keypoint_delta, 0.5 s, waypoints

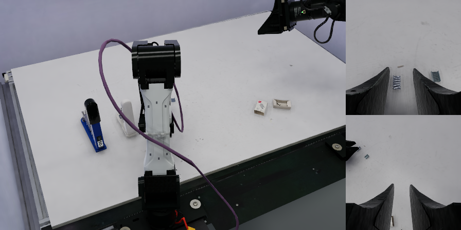R 275 543 989, -84 36 41, 51 27 82, 25. L -58 711 886, -11 17 98, 99 -2 11, 35. Camera 755, 0 67 74, 100 0 0

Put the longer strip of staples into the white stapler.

R500500500498499496503502504 L495506501490502500499500499
